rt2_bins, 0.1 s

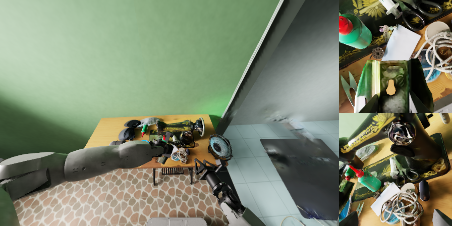R 402 -116 159, 91 31 -28, 10 -82 -57, 67. L 491 76 130, 43 -20 -88, -43 -90 -1, 28. Base. Camera 156 61 788, 71 0 -70, 0 -100 0

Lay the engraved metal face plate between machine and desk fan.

0 125 127 127 123 127 131 62 127 115 127 127 128 127 255 128 128 128
